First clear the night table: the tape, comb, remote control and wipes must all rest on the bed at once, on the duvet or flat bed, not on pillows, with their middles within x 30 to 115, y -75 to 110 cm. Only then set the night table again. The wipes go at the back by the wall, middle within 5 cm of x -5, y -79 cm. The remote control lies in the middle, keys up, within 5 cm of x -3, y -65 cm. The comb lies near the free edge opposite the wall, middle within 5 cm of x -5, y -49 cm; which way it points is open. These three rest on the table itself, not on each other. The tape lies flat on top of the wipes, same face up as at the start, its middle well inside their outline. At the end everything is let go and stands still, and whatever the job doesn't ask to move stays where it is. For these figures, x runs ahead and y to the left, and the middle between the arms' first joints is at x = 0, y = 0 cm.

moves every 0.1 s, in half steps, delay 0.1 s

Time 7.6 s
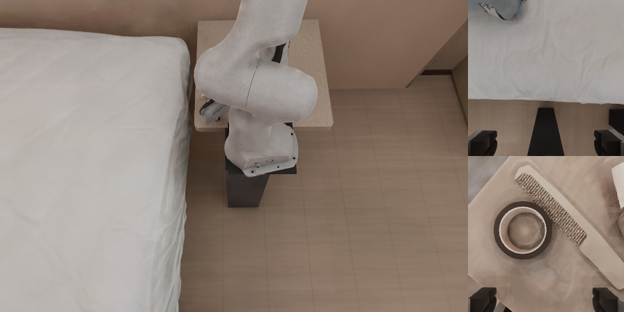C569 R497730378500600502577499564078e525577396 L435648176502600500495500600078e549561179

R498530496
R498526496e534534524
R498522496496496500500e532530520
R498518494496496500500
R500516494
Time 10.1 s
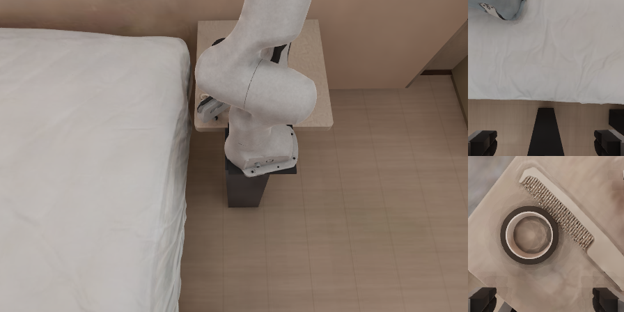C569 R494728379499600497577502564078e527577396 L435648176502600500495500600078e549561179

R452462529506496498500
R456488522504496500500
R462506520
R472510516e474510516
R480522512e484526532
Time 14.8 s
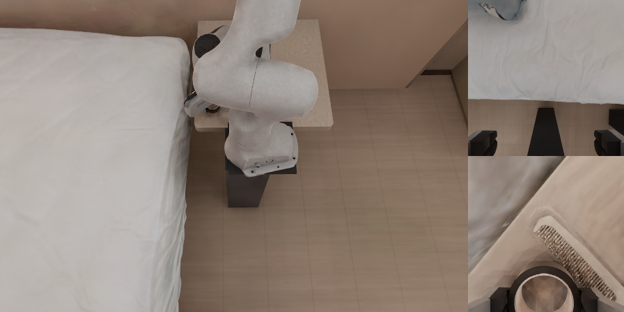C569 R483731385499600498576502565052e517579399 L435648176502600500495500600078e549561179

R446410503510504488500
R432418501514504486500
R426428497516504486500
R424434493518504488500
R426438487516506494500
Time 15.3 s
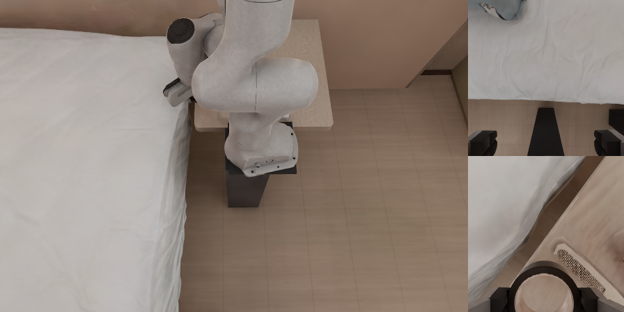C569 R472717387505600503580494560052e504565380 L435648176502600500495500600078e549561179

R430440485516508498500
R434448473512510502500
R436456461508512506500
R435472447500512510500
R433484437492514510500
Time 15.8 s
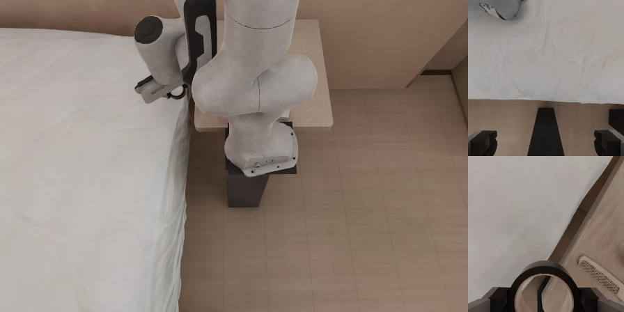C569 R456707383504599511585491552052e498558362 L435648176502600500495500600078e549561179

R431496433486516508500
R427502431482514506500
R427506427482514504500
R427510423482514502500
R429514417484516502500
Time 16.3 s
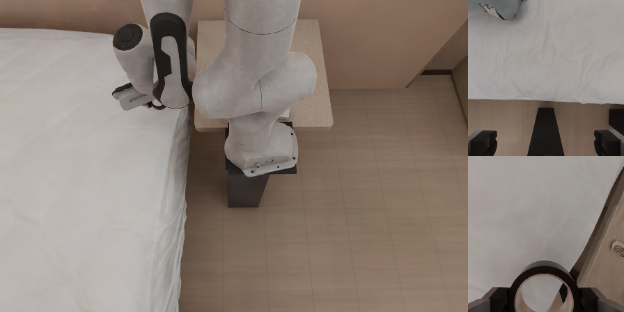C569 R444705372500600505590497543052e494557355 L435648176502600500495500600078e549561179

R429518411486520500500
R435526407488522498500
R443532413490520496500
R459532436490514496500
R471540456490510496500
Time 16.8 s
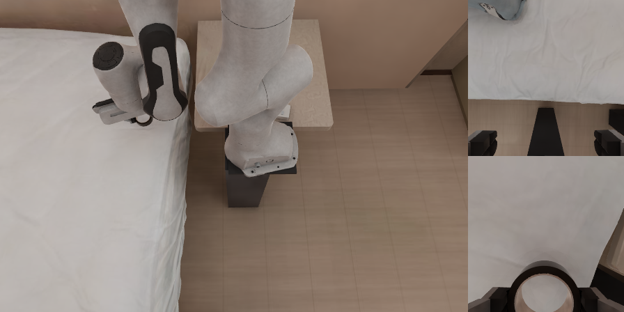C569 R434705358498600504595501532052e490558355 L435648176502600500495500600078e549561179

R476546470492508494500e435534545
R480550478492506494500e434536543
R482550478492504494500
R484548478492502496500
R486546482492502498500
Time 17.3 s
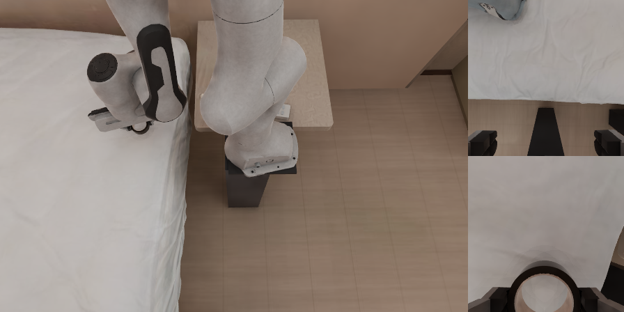C569 R432709354499600503596500528052e484561358 L435648176502600500495500600078e549561179

R488544486492500498500
R490542488492500498500
R490540490492500498500
R490538490494500498500e450528509
R490536490494500496500e452526503
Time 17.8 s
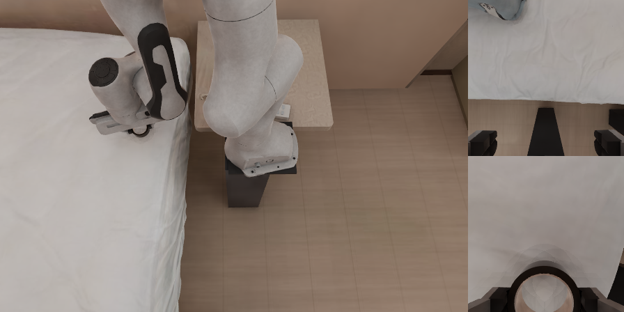C569 R431713353499600502596500528052e479563359 L435648176502600500495500600078e549561179

R492534488494500496500
R492532488494500496500
R492530490494500496500
R494530492494502498500
R494528494494502498500e462522504
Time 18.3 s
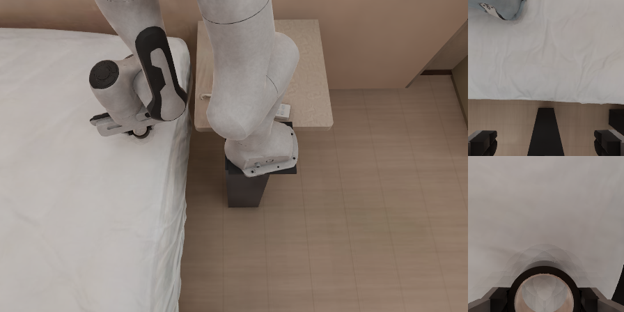C569 R431714353499600502596500528052e477564358 L435648176502600500495500600078e549561179

R494528492494502496500
R494528492494500496500
R494526490494500496500
R496526494496498496500
R498522496
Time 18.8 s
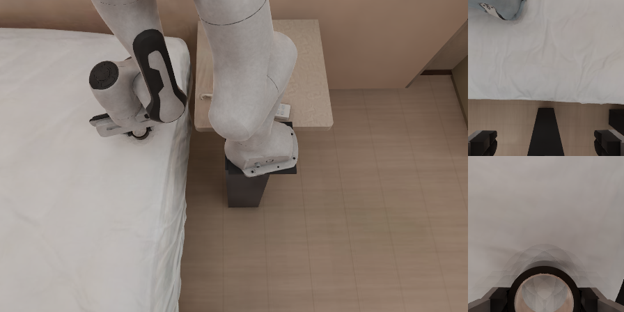C569 R430715352499600501596501527052e475565358 L435648176502600500495500600078e549561179

R500514500
R500506500
hold
R500492502
R500492500
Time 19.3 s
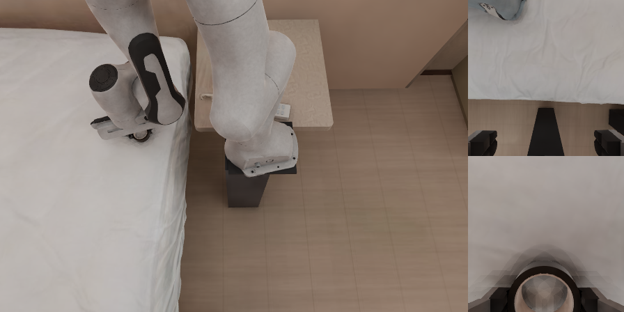C569 R430718352501600499596499528052e471568359 L435648176502600500495500600078e549561179

R500492500
R500492500
R500492500
R500492500
R500492500
R500492500
R502472502500500500524
R504452504500500500524
R518442514500498498515
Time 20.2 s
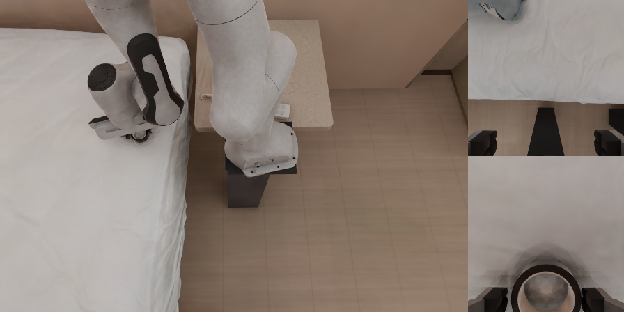C569 R428717351500600499596500528068e473567359 L435648176502600500495500600078e549561179

R534438526
R548450539500496496500
R555462545498494494500
R561478549494492494500
R563490553492490492500
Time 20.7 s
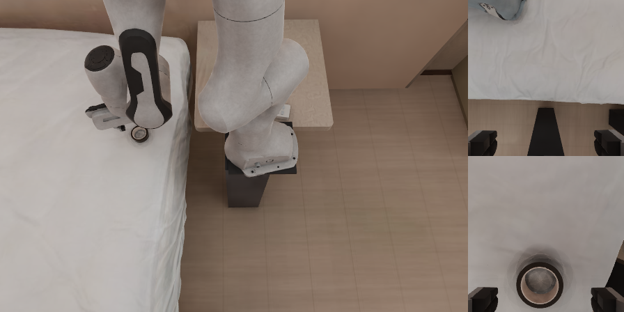C569 R431708355500600495596501530075e485560358 L435648176502600500495500600078e549561179

R563496557490490492500
R561500557488490492500
R561500557486490492500
R563498555484490492500
R571498549482490492500
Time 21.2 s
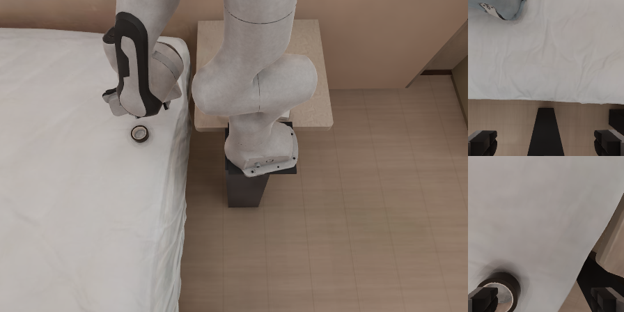C569 R441707366504599487594501535075e492558357 L435648176502600500495500600078e549561179

R579496545482490492500
R588496539484490490500
R594496535486488488500
R596496537488488486500
R594494541488488486500
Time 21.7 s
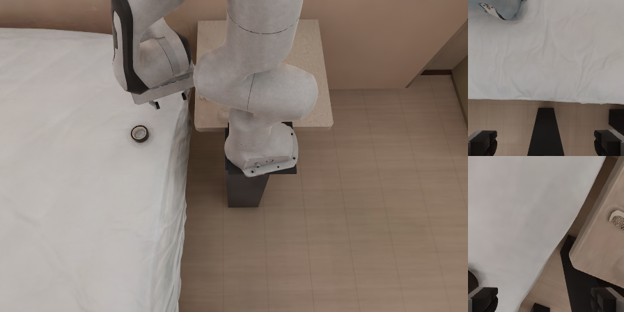C569 R456707373508596473591504540075e495557354 L435648176502600500495500600078e549561179

R589494545488490488500
R587496549486492490500
R587500549488492492500
R589502547488492492500
R590506541488492494500
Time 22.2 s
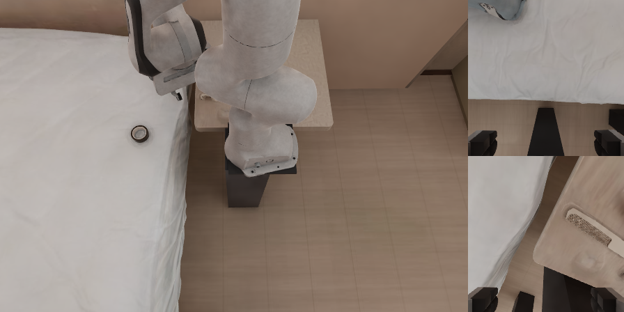C569 R472706382516594468589500545075e496556350 L435648176502600500495500600078e549561179

R588508535488492496500
R586512529486494498500
R584516523486494500500
R582522517486496504500
R580524513486498506500
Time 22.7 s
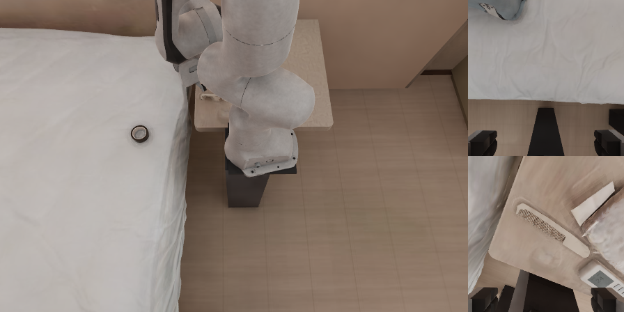C569 R490706390522592466587497549075e501556356 L435648176502600500495500600078e549561179

R578526509488498506500
R578526507488496508500
R580528503490496508500
R580528501492496508500
R580528499494496510500
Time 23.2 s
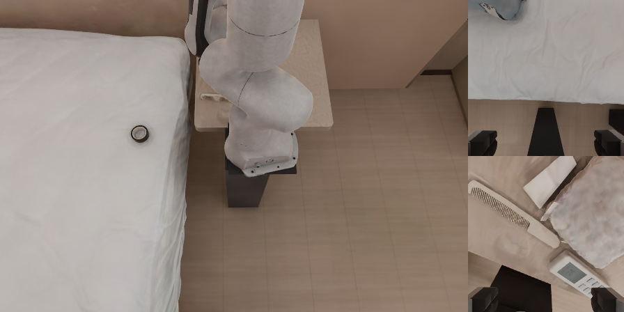C569 R508709392523590462586500551075e511557363 L435648176502600500495500600078e549561179

R580528497496496510500
R580528491496496512500
R582528485498496512500
R580526479500496512500
R580526473502496512500
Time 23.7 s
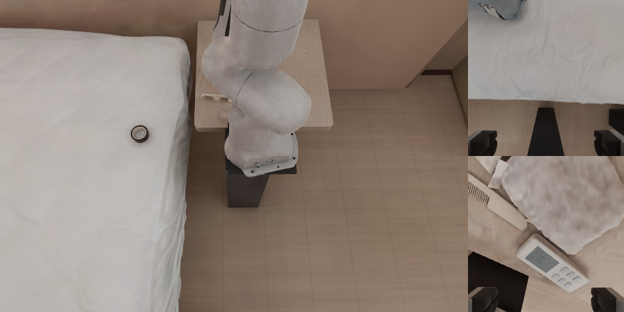C569 R525711391521590461585503553075e520558365 L435648176502600500495500600078e549561179

R578524465504496512500
R574522461506494510500
R550520469506496510500
R542520468506496508500
R536520472508494508500
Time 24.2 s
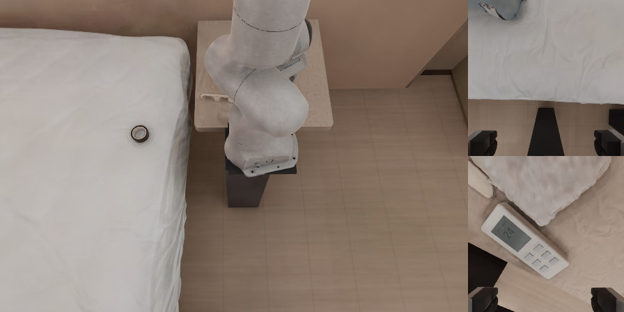C569 R540713386519591464583504555075e527558363 L435648176502600500495500600078e549561179

R534520474508496506500
R530520474506498506500
R520520476508500504500
R514522478508500504500
R508522480508502504500
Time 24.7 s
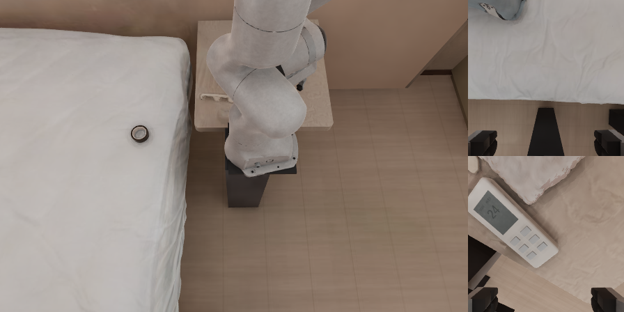C569 R547713382520593469581502559075e531558361 L435648176502600500495500600078e549561179

R506522480508502504500
R506520480508502504500
R506520480508502502500
R504520482506504502500
R500518486504504504500
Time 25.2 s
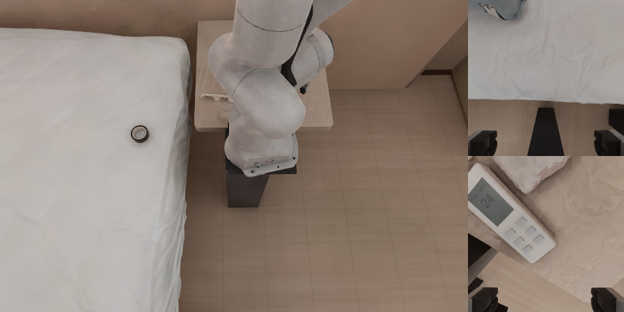C569 R549714379521594474580499560075e534559359 L435648176502600500495500600078e549561179

R498518490502504504500
R496518492
R496518494
R496518494
R498518494
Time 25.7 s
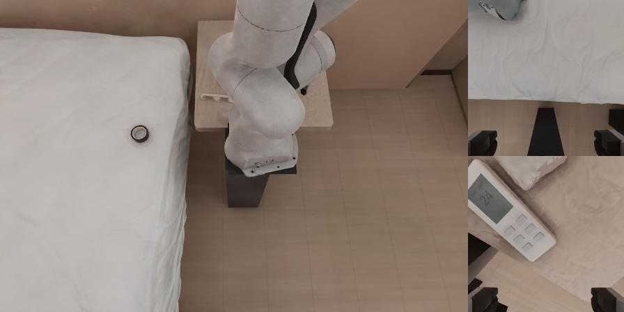C569 R549714379521595475580499560075e535559359 L435648176502600500495500600078e549561179

R498516494
R502512498
R504508502
R504504504
R502500504
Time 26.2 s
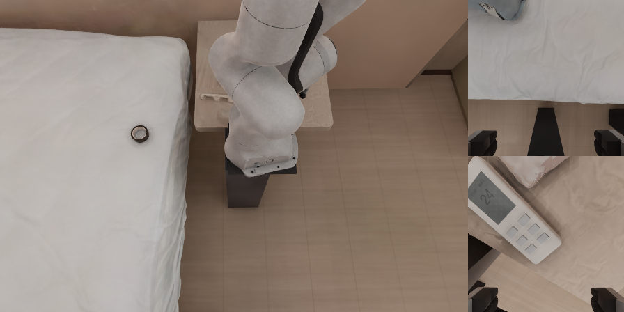C569 R549716378518595474581500558075e538561361 L435648176502600500495500600078e549561179

R500496502
R500496502
R500494500
R500494500
R500494500
R500494500
R500494500
R500494500
R508520488500512498500
R516544476500526498500
R518566472500532500500
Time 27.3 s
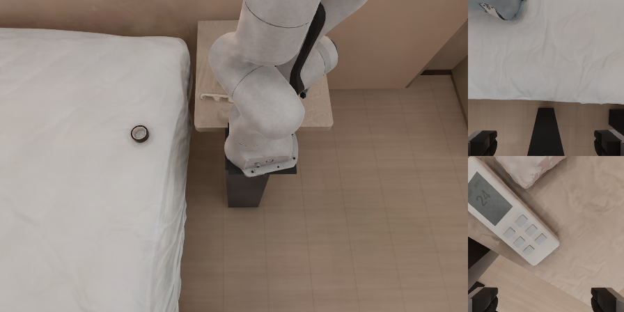C569 R550717378519595475582499557075e540562362 L435648176502600500495500600078e549561179

R516586472498530504500
R510596482496520508500e609590583
R504600492496510508500e601598589
R500584510500490510500
R498568526504472510500
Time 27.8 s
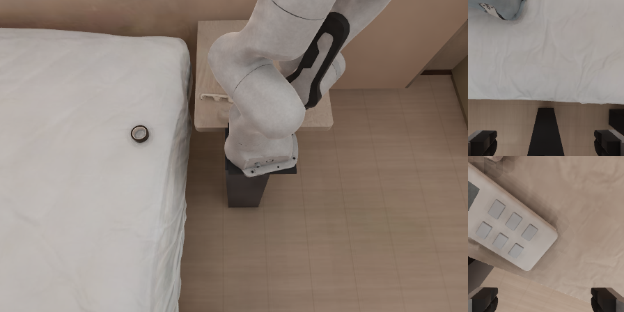C569 R552727374516595474589497546075e551569368 L435648176502600500495500600078e549561179

R496546538506460510500
R496530542508454510500
R493520546510450510500
R491516548510448512500
R492516544508446512500e504520530
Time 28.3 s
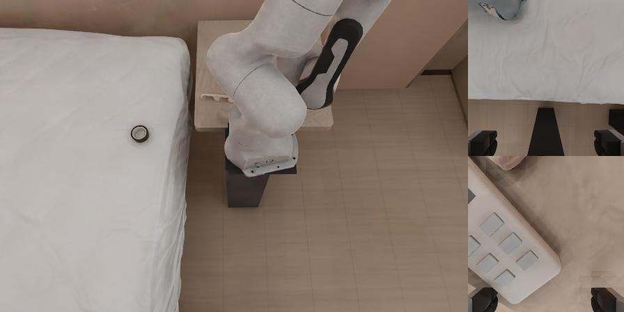C569 R552732379517597484574499567075e556576374 L435648176502600500495500600078e549561179

R490516542506444514500e506524530
R488518536506444514500
R488520530504444516500
R486522522504444516500
R484522518504444516500
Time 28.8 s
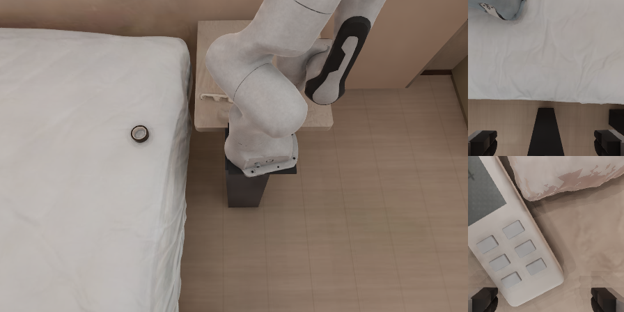C569 R550731386514599494548498587075e555576376 L435648176502600500495500600078e549561179

R480522516502444516500
R478520514502444518500
R476520508500452516500
R476520504500462514500
R476520502500472510500
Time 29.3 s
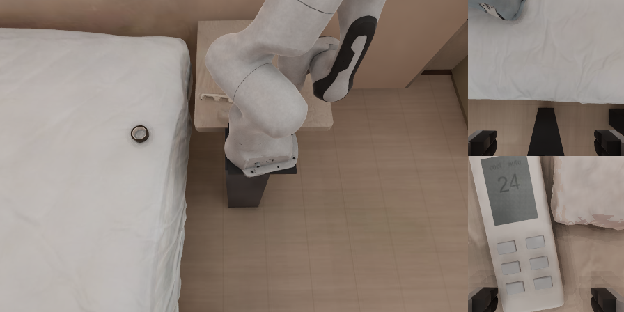C569 R546731387506600500518499598075e556578378 L435648176502600500495500600078e549561179

R476520502500476510500
R478518502500478510500
R478518500500480508500
R482518498500484508500
R488516498498488506500
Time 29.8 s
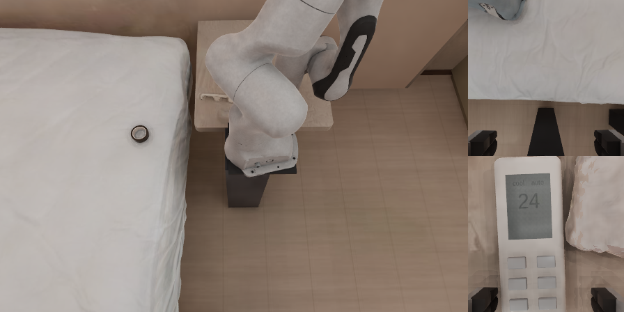C569 R542732387503600501506499600075e557579379 L435648176502600500495500600078e549561179

R492516498498492506500
R494516500498494504500e524518496
R496516500e524518496
R496516500
R498514500
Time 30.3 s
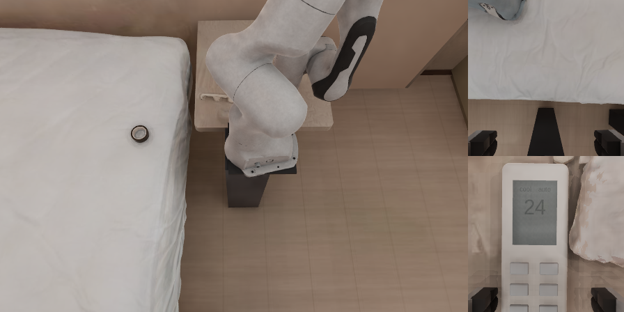C569 R541732387501600501501499600075e558579379 L435648176502600500495500600078e549561179

R500512502
R500510504
R500506506
R500502504
hold
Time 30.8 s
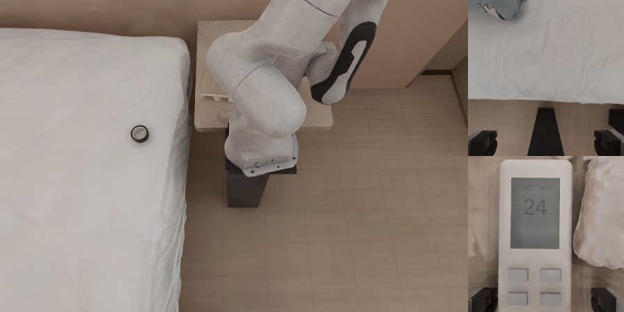C569 R541734387500600500501500600075e560582379 L435648176502600500495500600078e549561179

R502496500
R502496498
R502496498
R502496498
R502496498
R502496498
R502496498
R502496498
R502496498500500500495
R502496498500500500495
R502496498500500500491
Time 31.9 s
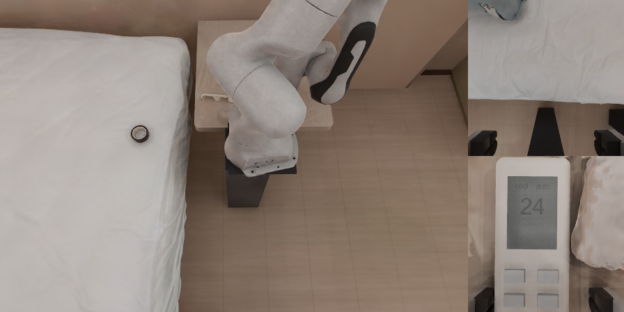C569 R541734387500600500501500600069e561582379 L435648176502600500495500600078e549561179

R502496498500500500491
R502496498500500500495
R500496498500500500491
R500496500500500500491
R500496500500500500491
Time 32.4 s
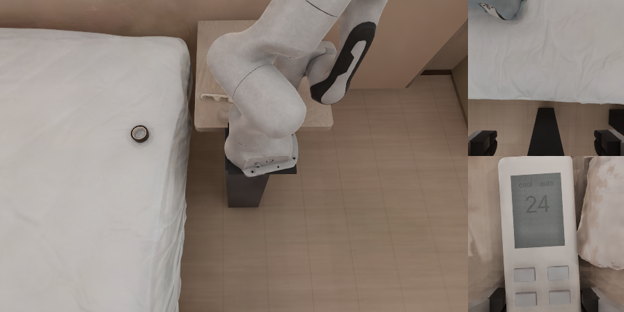C569 R541734387500600500501500600052e561582379 L435648176502600500495500600078e549561179

R500496500500500500491
R500496500500500500495
R500496500500500500495
R496466500500500500495
R492438500500500500506
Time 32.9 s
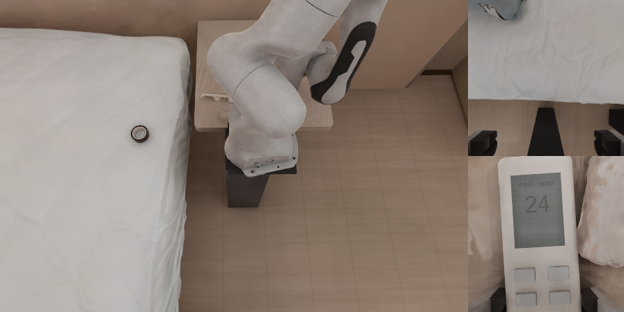C569 R541734387500600500502500600052e559581379 L435648176502600500495500600078e549561179

R474422506
R458412514
R434426521500498496500
R418440525
R408456525498496496500
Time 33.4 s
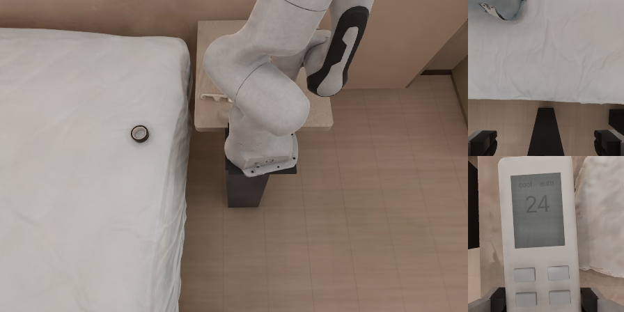C569 R536723388499600499502501600052e547572377 L435648176502600500495500600078e549561179

R406468523496496496500
R408474521496498496500
R410476519498498494500
R412476517500498492500
R412474515502498492500e410470469
